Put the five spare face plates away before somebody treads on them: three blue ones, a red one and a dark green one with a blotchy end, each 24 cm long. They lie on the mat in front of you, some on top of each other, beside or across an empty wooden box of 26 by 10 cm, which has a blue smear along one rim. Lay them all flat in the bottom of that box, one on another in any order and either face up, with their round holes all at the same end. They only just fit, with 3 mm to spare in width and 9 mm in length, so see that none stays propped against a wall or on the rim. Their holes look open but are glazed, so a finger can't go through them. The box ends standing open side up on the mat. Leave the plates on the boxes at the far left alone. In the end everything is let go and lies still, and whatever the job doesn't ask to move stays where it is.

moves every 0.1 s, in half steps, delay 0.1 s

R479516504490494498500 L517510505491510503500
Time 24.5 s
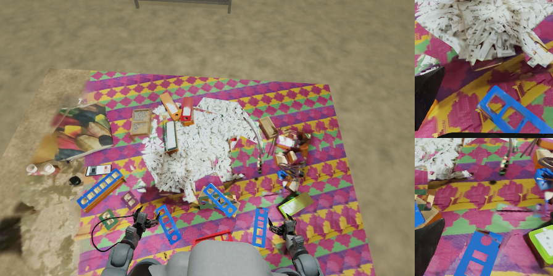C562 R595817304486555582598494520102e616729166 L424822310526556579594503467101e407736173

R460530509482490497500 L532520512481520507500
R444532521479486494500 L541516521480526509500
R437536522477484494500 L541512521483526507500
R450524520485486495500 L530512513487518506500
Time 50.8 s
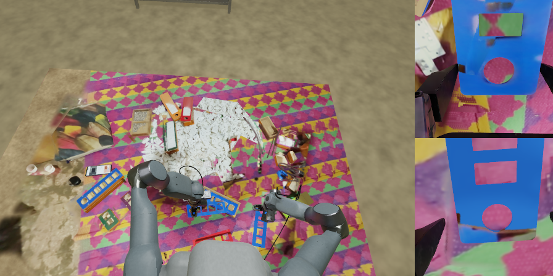C562 R597880309498600498402498519101e624728277 L481858318494599485510486402079e444706318

L547498555500538502490
L551496558500538502490
L547496555502534502490
L540496550502530502490
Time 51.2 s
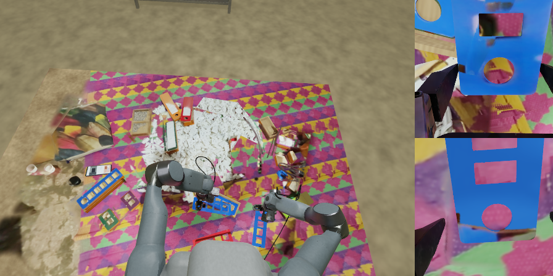C562 R597880309498600498402498519101e624728277 L491858327489598486483484403079e459705319

L534498538500524502490e521518496
L518500523500512500490e492520499
L518502511500506498490
L518500511500510500490
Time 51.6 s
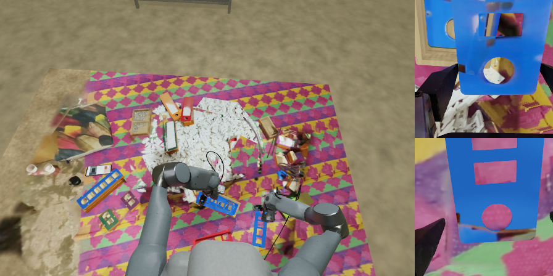C562 R597880309498600498402498519101e624728278 L496857334486598488469485406079e465707318

L524498512500512500490
L521498510500510500490e496518497
L519500507498508500490
L517500507498506500490
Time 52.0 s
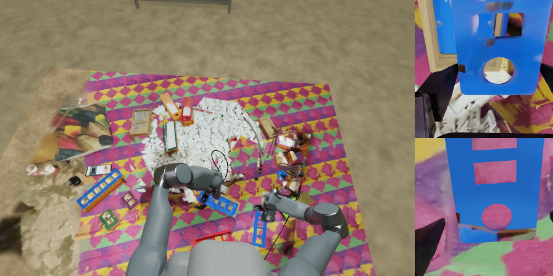C562 R597880309498600498402498519101e624728278 L500857336484598490462484409079e466709318

L516500513500508500490
L519498507500508498490
L514500502
L508500499
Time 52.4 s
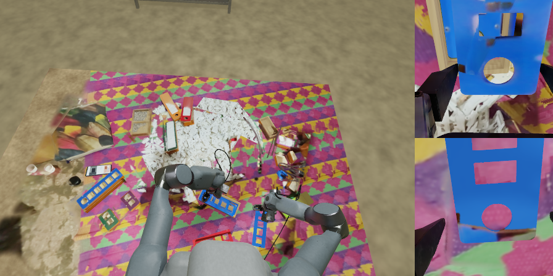C562 R597880309498600498402498519101e624728278 L502857338483598491457484411079e466712317

L504500499e490510498
L504498499e490510498
L503500496
hold
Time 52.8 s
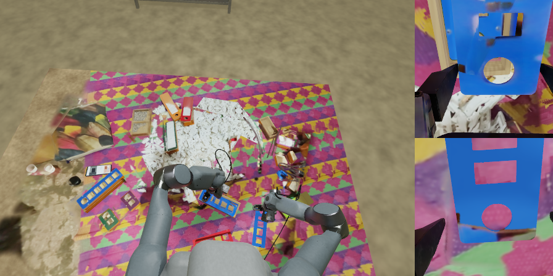C562 R597880309498600498402498519101e624728278 L503857338484598491457484411079e465712317

hold
hold
hold
hold
hold
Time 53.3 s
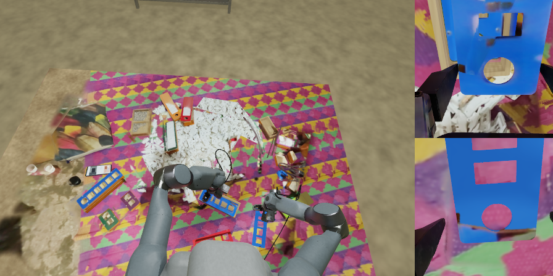C562 R597880309498600498402498519101e624728278 L503857338484598490457484411079e465713317

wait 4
L506510513
L512518526500500502490
L512516524
L510514512
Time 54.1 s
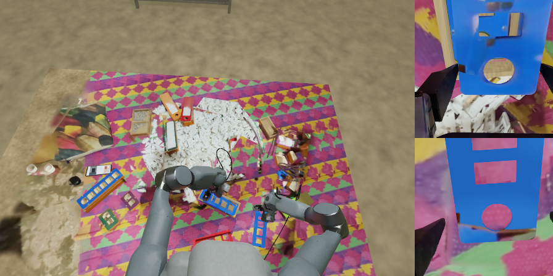C562 R597880309498600498402498519101e624728278 L504859341483598490457484411079e466716316

L505516505
L505520505e493534491
L507518505e496536489
L508518503
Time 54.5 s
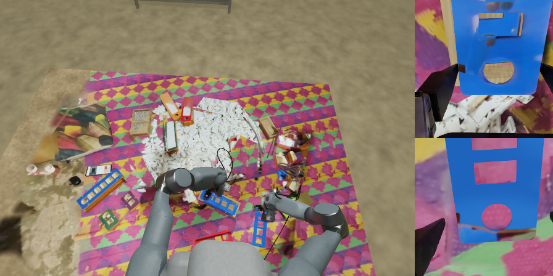C562 R597880309498600498402498519101e624728278 L505863342483598491456484412079e466722315

L503516505
L502516502
L502514500e493526491
L502514500e492528490
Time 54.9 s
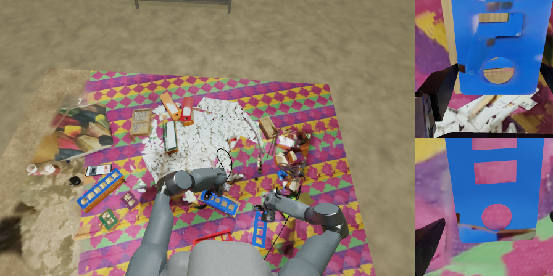C562 R597880309498600498402498519101e624728278 L505866343483598491457484411079e466726313

L505512497
L502506500
hold
hold
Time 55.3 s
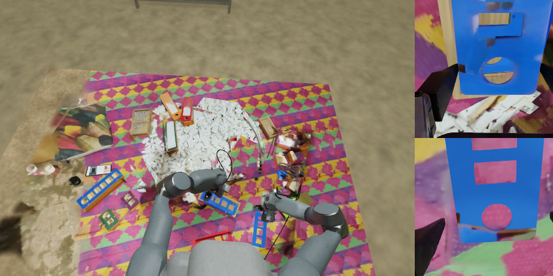C562 R597880309498600498402498519101e624728278 L505868342483598490457484411079e465729312

hold
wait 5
R500500500500500500465 L500484498500500500523
R500500500500500500465 L500468498500500500523
R500500500500500500474 L495466473500492498519
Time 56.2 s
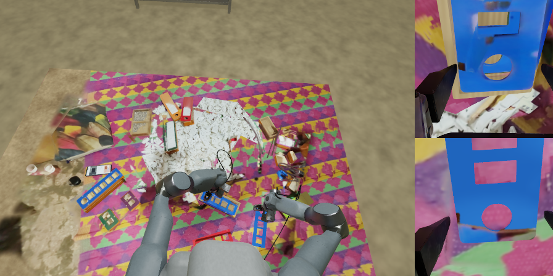C562 R597880309498600498402498519086e624728278 L505866342483598490457484411088e463728313

R501498496500502500488 L489472445501484496506
R501498494498502500488 L493486448498490498500e445502501
R501482496498500500488 L499494445499492496500e452512494
R500466500 L499500435501488494500
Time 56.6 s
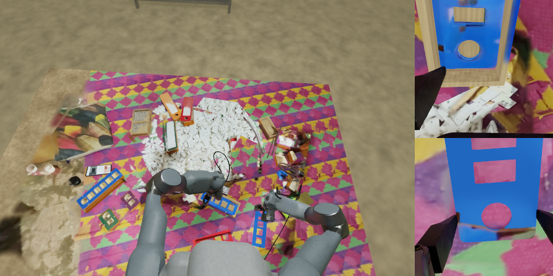C562 R596879309498600498402498520079e624727277 L503861335485598490464485408100e455725314

R498458502 L488502415499488496500
R496472497 L495500436498494498500
R481470503500490500490 L484496455504498503500
R468460509500480498490 L483500444502490498500
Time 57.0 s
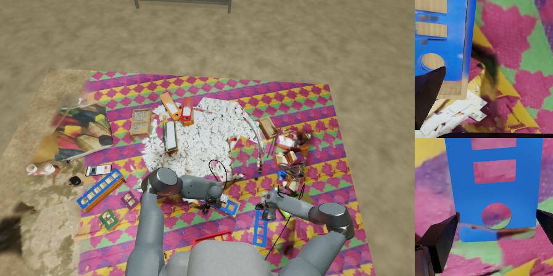C562 R596873309499600498402499518079e627723277 L502862322489599489471487405100e451722315

R459452515502476498490 L478500425500492500500
R470468509502484500490 L481500444500494500500e507480505
R460476509500484500490 L485498449502494500500
R451478516500478498490 L486498441502490498500
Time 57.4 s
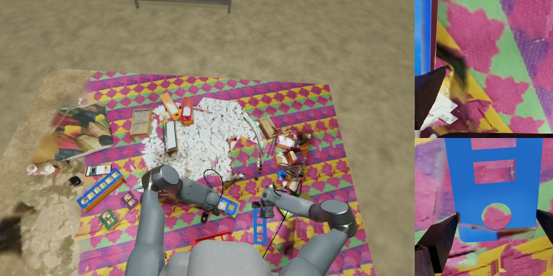C562 R591866313500600500400500505079e627720279 L500862311491599490477488403100e452717317

R435472525502474498490e480500523 L481500422500488498500
R435478525502474498490e475504526 L481502422500488498500
R429484524502474498490 L481502420500488498500e487510496
R433486523502476498490 L484502428500488498500e492508497
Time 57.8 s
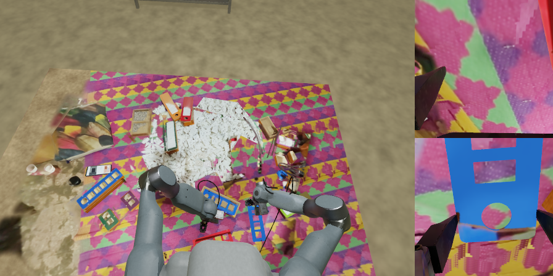C562 R580862318502600501401502488079e622720284 L497862298494599492486491401100e449717316

R437490524502476498490 L485504432500488498500
R435494523502474498490 L485508434500488498500
R439496522502476498490 L487508435498488498500e497518495
R440498520502476498490 L492510440500486498500e509514495
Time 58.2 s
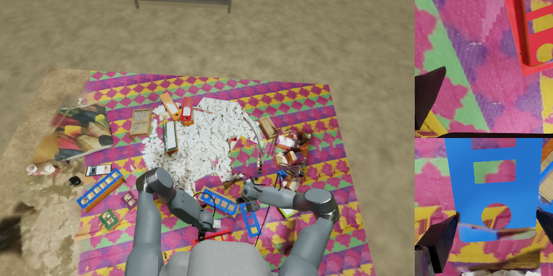C562 R567860324502600504405503470079e614720291 L494863286497600492495492400100e446721315

R439498522503474496490 L489514449502488498500
R440498520502476498490e444492539 L488516451500490498500
R442498520502476498490e443488539 L487520455500488498500
R443498523503474496490 L490524462502484498500e498532487
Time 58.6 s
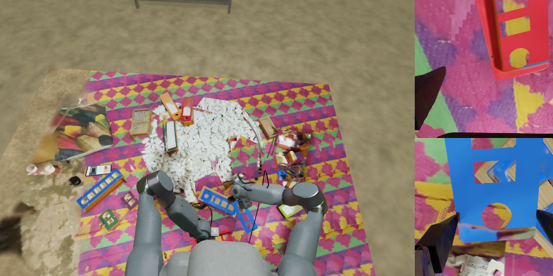C562 R555860329502600506411505454079e604720298 L493866277499600494504494400100e446726313

R446498519502476498490 L490524464500486498500e502528488
R444500517504476499490 L492526474502488498500
R442500518505474497490e440490528 L493530483504486499500
R445500513502476498490e443488527 L493526484502488500500
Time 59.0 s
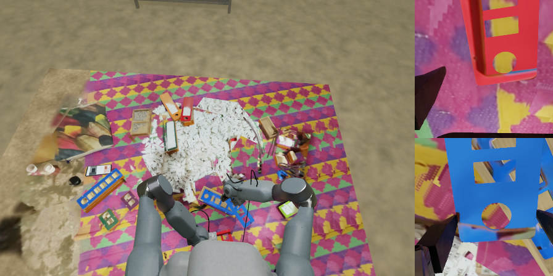C562 R543859334502600509421507439079e594720303 L492871271502600496513496401100e445732311

R448498519502476498490 L495524491502486500500
R446500521504474499490 L496526499504484499500
R447498515504478499490 L494522497502488498500
R453498512502478498490 L494516497500494500500
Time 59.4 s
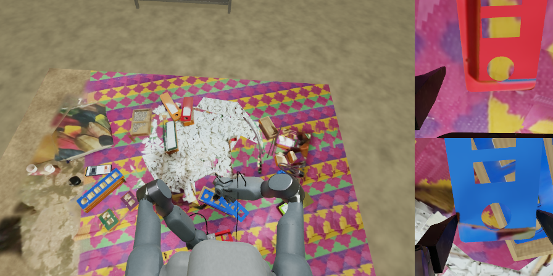C562 R531859339500599512433509426079e583719307 L491876269503600498523498403100e443737307

R455500514502476498490 L498514502e488514490
R453498514504478499490 L498512500e488514490
R474500508502488498490 L496508497
R481500505500490500490 L498504500
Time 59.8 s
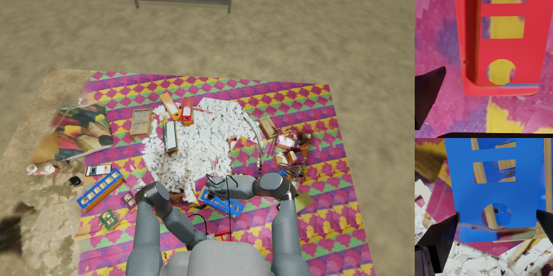C562 R521859342499599514445511417079e575718309 L491878269504600499524498403100e442740306

R483500507500488500490
R481500507502490498490
R485500505502492498490
R487500504502492498490
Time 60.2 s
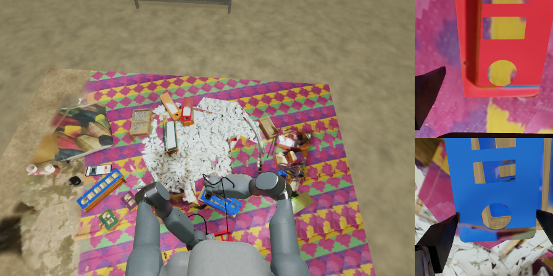C562 R517859344497599514451511413079e571718309 L491879269503600499525498403100e442740305

R489500502500494500490
R487500502500494500490
R489500506502494500490
R489500504500494500490
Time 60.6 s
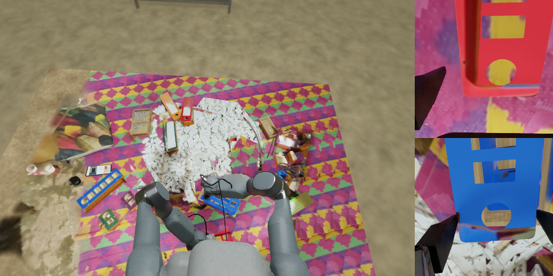C562 R514859344497599515456512411079e568718309 L491879269503600498524498403100e442740305

hold
Re507508497
R506500501e509508497
R505502497
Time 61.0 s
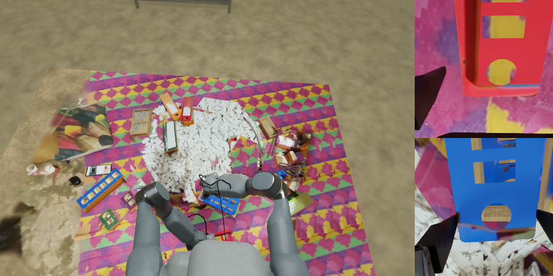C562 R513858345496599515458512410079e568718309 L491879269503600498524498403100e442740305

R504502499
R502502498
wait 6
R494510487
R490520476502500500490
R488518474
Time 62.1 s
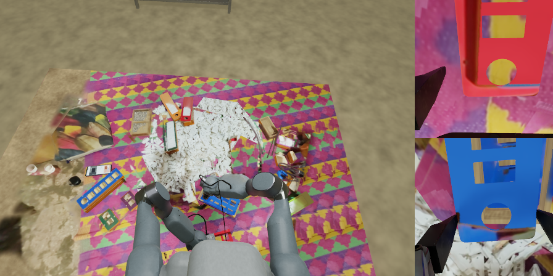C562 R513860344497599515457513410079e568719309 L491879269503600498524498403100e442740305

R487516481
R491516494
R493518495
R495518491
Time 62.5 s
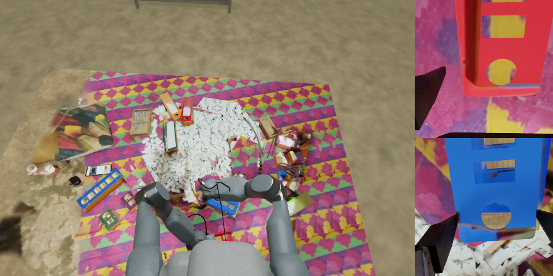C562 R512863341496599515457512410079e567723308 L491879269503600498524498403100e442740305

R495512493e503520492
R496512497e503520492
R498512500
R500514502
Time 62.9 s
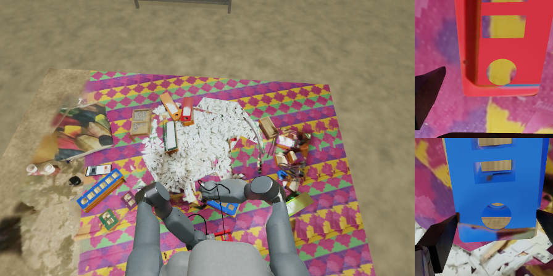C562 R511866340496599515458512410079e567726307 L491879269503600498524498403100e442740305

R498514502
R496514499
R496508497
R496502499
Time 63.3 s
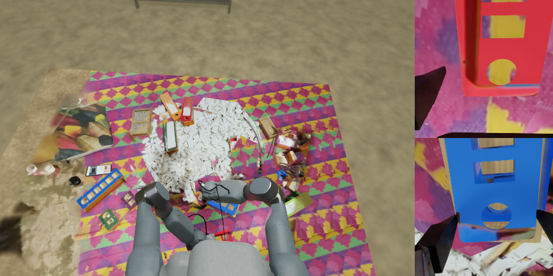C562 R512868341496599515457512410079e567728306 L491879269503600498524498403100e442740305

R496500499
R496500499
R496500499
R496500499
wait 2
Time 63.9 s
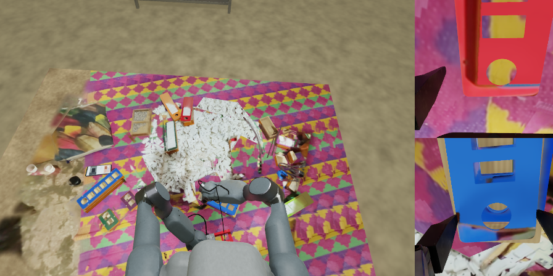C562 R511869340496599515457512410079e566728306 L491879269503600498524498403100e442740305

hold
hold
R500484500500500500524 L498500498500500500465
R500468500500500500524 L499500496500500500465
R520452499498508500519 L499500496500500500474
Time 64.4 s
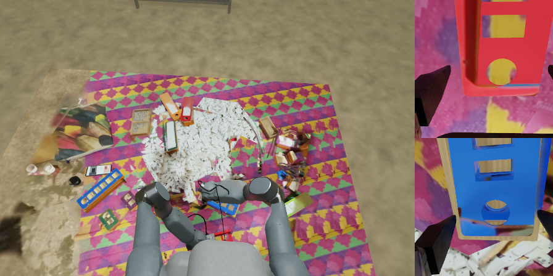C562 R511867340496599515458512410089e568726307 L490879269503600498525498403085e442740305

R541446497496514499506 L501500496500500500488
R560458494496512499500 L500486498500500500488
R566472491496510499500 L500472500500500500487
R571480488494510499500 L502464502
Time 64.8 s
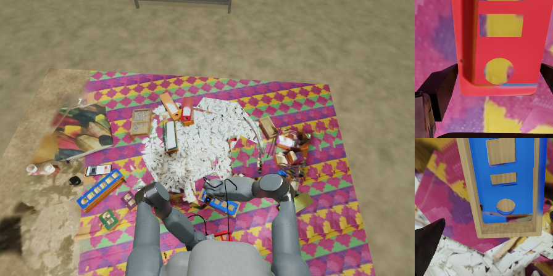C562 R520858339498599513451511414101e576720308 L490878268503600498524497403079e441740306

R548486492496506499500 L503474505
R550486492498506500500e528468501 L502470513500506500490
R561486486496508499500e535460500 L501462527498512502490
R581484492496508497500 L504454537498514502490
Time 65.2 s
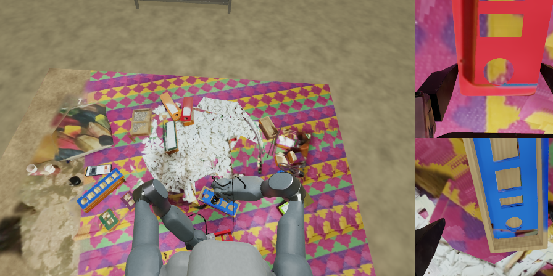C562 R530856337498599511446508416101e584715307 L490872270502600497522497402079e440735308

R554488495498506500500 L503468529500510500490
R550488490498506500500 L505474531498512500490
R561486488496508499500e529462495 L503474539496514501490e528446525
R577484491496510499500e534454494 L508470560500516502490e536436529
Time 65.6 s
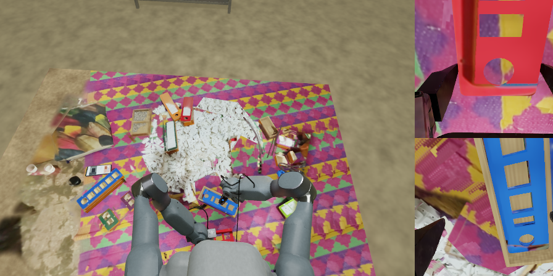C562 R542853335499600509442507419101e592710306 L491865275501600494513494401079e441727312

R555486497498506500500 L504480545502512500490
R554488491498506500500 L502488545500510502490
R561486488496508499500 L502488547497512504490
R577484489496510499500e530458489 L508484570500516502490e536450516
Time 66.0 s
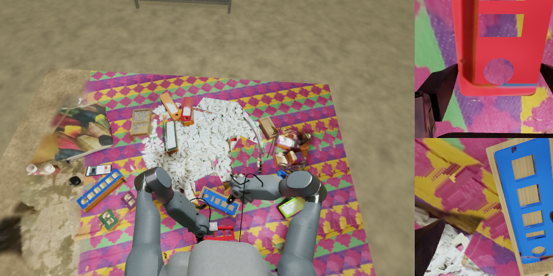C562 R554851333500600507438505422101e598703305 L492862283500600492504492400079e446718316

R552488495498508500500e509462497 L506490550500510500490e530462511
R556486493498506498500 L505494552502510502490
R563486489496508499500 L503496551499514504490
R577484489496510499500 L508492568500516502490
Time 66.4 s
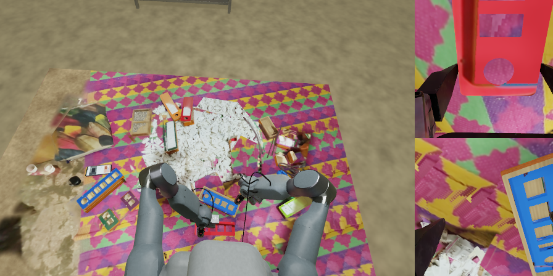C562 R566848331500600505434504425101e602697303 L494860293498600490495490401079e452711318

R552488493498506500500 L503494553502510502490
R552488493498508500500e514472490 L505498552502510502490
R561486490496508501500e516468489 L510498550498514502490
R579482491496510499500 L510496569500514502490e516490501
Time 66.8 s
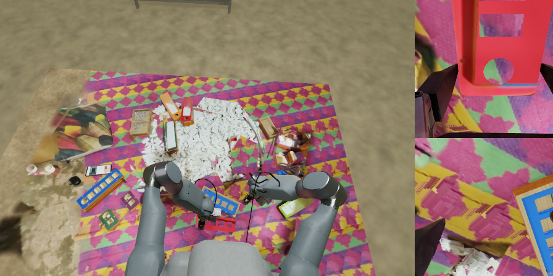C562 R577846329500600503430502429101e608693299 L495859302495599489486489402079e457707319

R556488495498508500500 L507498554502508502490e502498500
R552488495498508500500 L510498548500508502490
R560486492496508499500 L512500549498514502490
R579484491496510499500e526474478 L513498565500516502490
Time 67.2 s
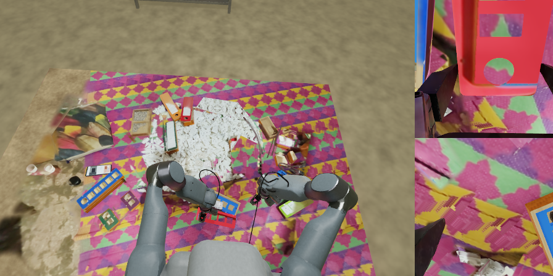C562 R589843327500600500426500432101e613689296 L497859312493599488478487403079e460706319

R556488495498508500500 L507498552502510502490e500506500
R553488497498508500500 L510498559502510502490e496512499
R552488495498510500500 L515500555498512502490
R560488496498510500500 L520498562500514500490
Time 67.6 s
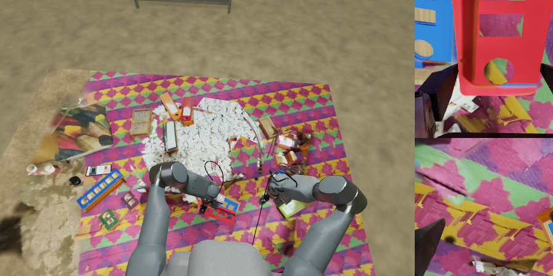C562 R600841325500600498423499437101e617685293 L499859322489599488469485406079e462707318

R533492496498506500500e501486496 L509498542502508500490e498512498
R516496501e491488507 L504500535502506502490e488518498
L508502524498506502490
L514500527498506500490
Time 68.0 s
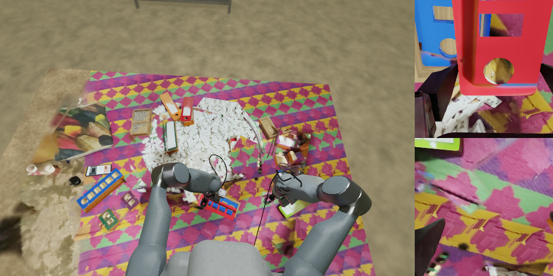C562 R606840325500600497421498439101e618683291 L500859331487599489463485408079e464709318

L510498526500506500490e494514497
L504500523e486518498
L508502514498502500490
Re488492508 L507500516
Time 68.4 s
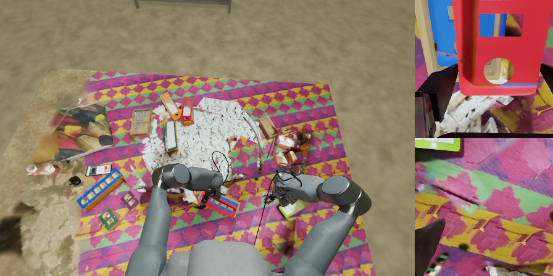C562 R606839325500600497420498439101e618683292 L502858335486598489459484410079e464712318

Re486492510 L507498517500504500490e492514497
L505500515500506500490e486518498
L507502505
L506500503
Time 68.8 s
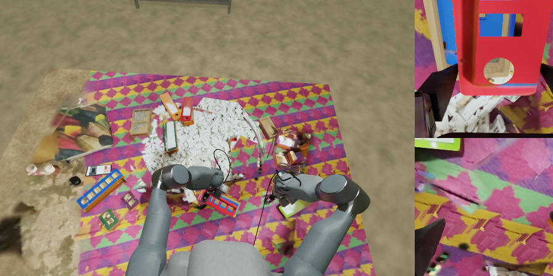C562 R606839325500600497421498439101e616682293 L502858338485598489457484411079e463714317

hold
hold
hold
hold
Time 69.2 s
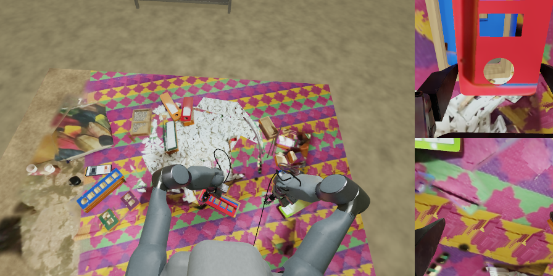C562 R606839325500600497420498439101e616682293 L503858338486598489457484411079e463715317

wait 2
L508510514
L512518524500498500490
L510516522
L502516511e495534491
L501520504e490538490
